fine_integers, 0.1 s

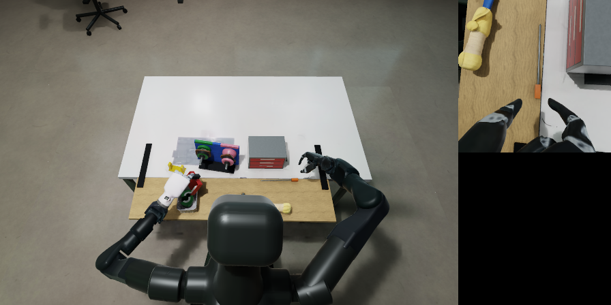R 547 -282 135, -10 38 -92, 99 9 -8, 33, tips 8 89 174, 9 141 189, -5 90 119, -23 94 124, -42 95 121. L 459 221 177, 79 -26 -56, 37 -53 76, 16, tips -14 113 164, -14 157 172, 1 110 113, 22 112 112, 38 116 113. Camera -89 12 1257, 53 4 -85, 4 -100 -1
54707,-28204,13464,-18964,-20412,-2963,3284,778,8881,17443,866,14115,18852,-452,9002,11948,-2344,9412,12436,-4196,9536,12120,45861,22141,17733,21187,9586,9097,1638,-1364,11297,16356,-1365,15660,17186,99,10978,11258,2155,11179,11235,3783,11553,11284

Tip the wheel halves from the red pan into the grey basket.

54709,-28205,13465,-18963,-20411,-2981,2983,777,8799,17466,864,14150,18858,-452,9002,11947,-2344,9412,12436,-4194,9539,12103,46682,20363,18463,22762,9309,9230,0,-1366,11276,16362,-1366,15724,17198,99,10978,11257,2155,11179,11235,3781,11554,11270
